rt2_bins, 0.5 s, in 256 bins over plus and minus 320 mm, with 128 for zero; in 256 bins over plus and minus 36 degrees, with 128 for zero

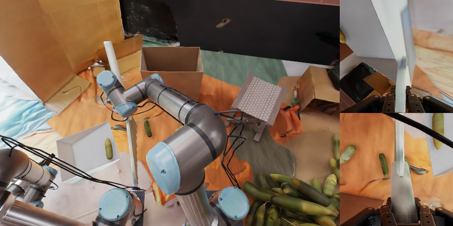R 494 254 335, 27 0 -96, -10 99 -3, 42. L 275 680 149, 87 -26 -41, -4 80 -60, 20. Camera -105 2 1239, 51 1 -86, -1 -100 -2

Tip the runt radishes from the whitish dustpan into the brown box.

0 128 128 128 128 128 128 251 127 130 127 121 125 128 254
